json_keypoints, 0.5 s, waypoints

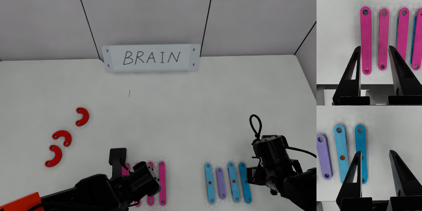R 237 -294 82, 42 0 -91, 1 -100 0, 36. L 213 92 96, 49 -3 -87, 1 -100 4, 36. Camera 40 -4 847, 48 0 -87, -2 -100 -1
{"right": {"points": [186.6, -294.2, 191.3, 236.8, -266.2, 82.3, 237.1, -321.8, 82.3]}, "left": {"points": [155.2, 95.3, 201.1, 213.7, 64.4, 97.2, 213.1, 120.2, 95.3]}}

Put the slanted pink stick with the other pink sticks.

{"right": {"points": [186.6, -294.2, 191.3, 236.8, -265.9, 82.4, 237.1, -322.2, 82.4]}, "left": {"points": [138.0, 100.8, 205.4, 194.6, 73.2, 99.4, 193.9, 129.5, 99.4]}}
